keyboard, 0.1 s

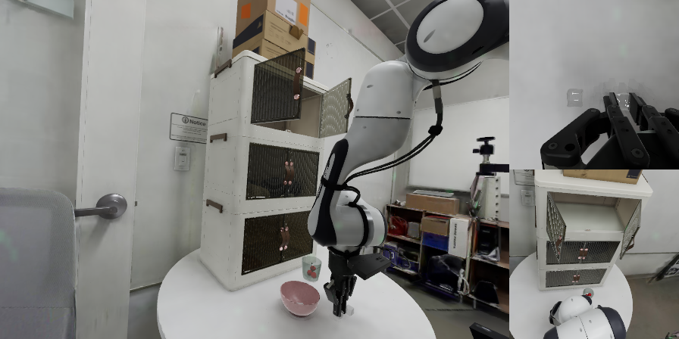R 275 404 583, 2 100 -2, -82 0 -57, 21. Camera 442, 0 2 100, 100 -7 0

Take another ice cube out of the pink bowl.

> f2 x21
